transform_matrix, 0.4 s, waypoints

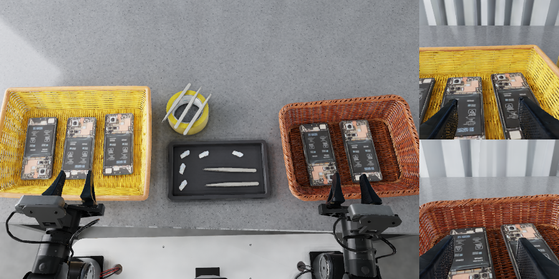R 182 -313 115, 99 -7 -10, -8 -100 -5, 53. L 198 279 120, 97 -5 -22, -5 -100 1, 53. Camera -1 4 861, 35 -2 -94, -2 -100 1
right matrix: 0.099 -0.078 0.992 0.182 -0.054 -0.996 -0.073 -0.313 0.994 -0.047 -0.103 0.115; gripper: 0.053
left matrix: 0.223 -0.048 0.974 0.198 -0.001 -0.999 -0.049 0.279 0.975 0.010 -0.223 0.120; gripper: 0.053

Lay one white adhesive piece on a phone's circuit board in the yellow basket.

right gripper: 0.021
left matrix: 0.564 -0.097 0.820 0.226 -0.027 -0.995 -0.099 0.260 0.826 0.034 -0.563 0.131; gripper: 0.025
